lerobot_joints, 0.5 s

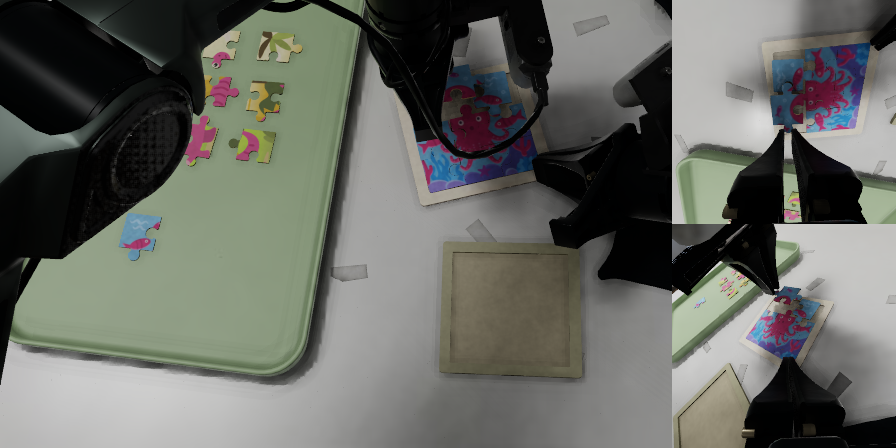R joints 19 127 -39 -48 -49 32, 321 -55 15, 35 75 -56, 70 -61 -37, 0. L joints -33 136 -104 1 61 45, 388 48 33, 1 -1 -100, -98 -18 -1, 7. Camera 1 0 709, 36 15 -92, 6 -99 -14
{"right_j1.pos": 19.0, "right_j2.pos": 127.3, "right_j3.pos": -39.3, "right_j4.pos": -48.1, "right_j5.pos": -48.9, "right_j6.pos": 32.2, "right_grip.pos": 0, "left_j1.pos": -33.1, "left_j2.pos": 135.9, "left_j3.pos": -103.7, "left_j4.pos": 1.0, "left_j5.pos": 60.7, "left_j6.pos": 45.4, "left_grip.pos": 7}

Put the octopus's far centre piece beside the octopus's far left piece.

{"right_j1.pos": 19.1, "right_j2.pos": 127.2, "right_j3.pos": -39.4, "right_j4.pos": -48.6, "right_j5.pos": -47.4, "right_j6.pos": 33.6, "right_grip.pos": 0, "left_j1.pos": -26.3, "left_j2.pos": 117.0, "left_j3.pos": -74.2, "left_j4.pos": 0.6, "left_j5.pos": 50.3, "left_j6.pos": 59.5, "left_grip.pos": 3}
